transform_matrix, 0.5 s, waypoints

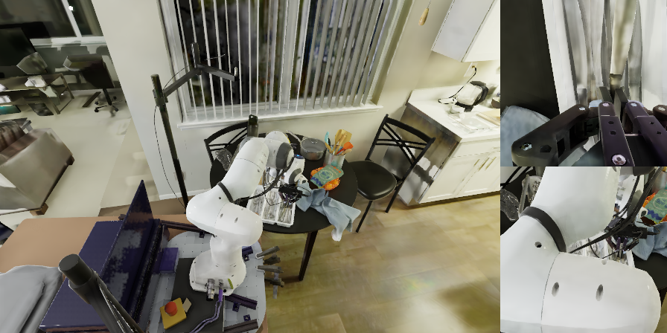R 507 -337 39, -16 11 -98, 38 92 4, 9. Camera -489 -61 1211, 76 -4 -65, -5 -100 0
matrix: -0.910 0.384 -0.158 0.507 0.371 0.922 0.108 -0.337 0.187 0.040 -0.982 0.039; gripper: 0.009

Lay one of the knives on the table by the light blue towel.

matrix: -0.897 0.438 -0.054 0.425 0.437 0.899 0.025 -0.317 0.059 -0.001 -0.998 0.095; gripper: 0.000
